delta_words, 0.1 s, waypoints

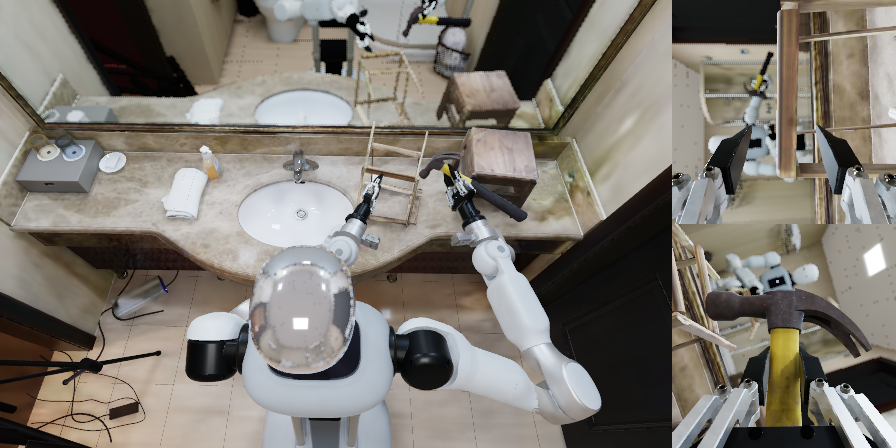R 341 896 711, -29 -12 95, 29 -96 -3, 27. L 150 995 739, 46 7 89, -2 100 -6, 59. Camera 1294, 0 86 50, 100 -1 0

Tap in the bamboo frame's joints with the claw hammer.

R left 11 up 23 away 1 tipaway 2 ccw 1 tipright 1 close 27 L right 4 down 5 away 8 tipaway 1 close 1
